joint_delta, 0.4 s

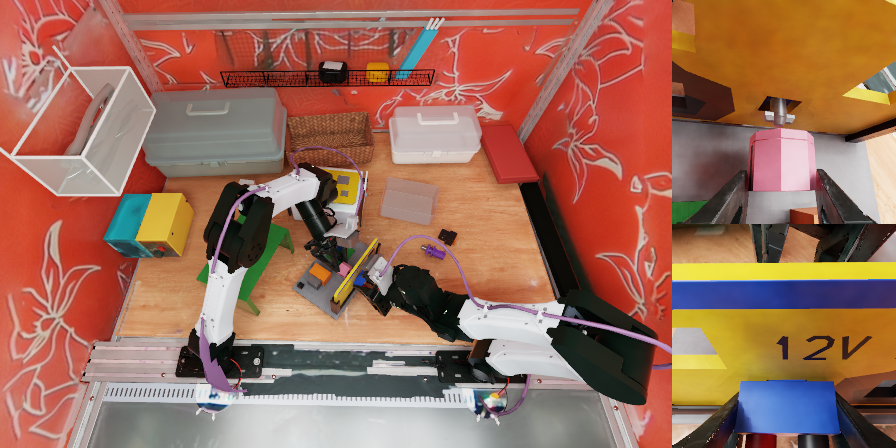R joints 56 71 14 27 1 0, 183 -33 64, 50 71 -50, 82 -57 1, 43. L joints -32 129 96 -84 46 95, 225 25 66, -65 -45 -61, -75 53 40, 34. Camera -117 12 845, 51 3 -86, 2 -100 -2

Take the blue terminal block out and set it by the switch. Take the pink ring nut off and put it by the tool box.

R558483499473602568457 L541339462508510541466
